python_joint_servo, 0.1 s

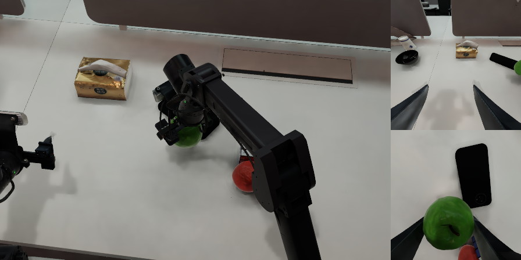R joints 39 125 114 -62 -1 -6, 383 -1 82, 17 17 -97, 69 -72 -1, 79. L joints 7 33 27 -22 6 4, 267 322 166, 88 1 -48, 0 -100 0, 88. Camera -180 -91 960, 54 6 -84, 12 -99 0
right.servo_j([0.685, 2.183, 1.983, -1.090, -0.017, -0.098])
right.gripper.move(0.079)
left.servo_j([0.125, 0.568, 0.472, -0.376, 0.108, 0.073])
left.gripper.move(0.088)

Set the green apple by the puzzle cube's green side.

right.servo_j([0.560, 2.006, 1.811, -1.090, -0.072, -0.327])
right.gripper.move(0.038)
